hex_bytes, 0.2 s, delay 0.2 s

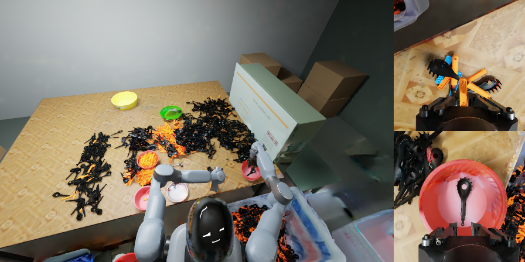R 484 1185 734, 8 100 6, 59 0 -81, 24. L 156 1219 653, -3 90 43, -98 -11 16, 13. Camera 1310, 2 71 70, 100 -3 0

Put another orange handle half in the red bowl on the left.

7C37E47FC80D80179FC548B793879A89980C8FCFFF
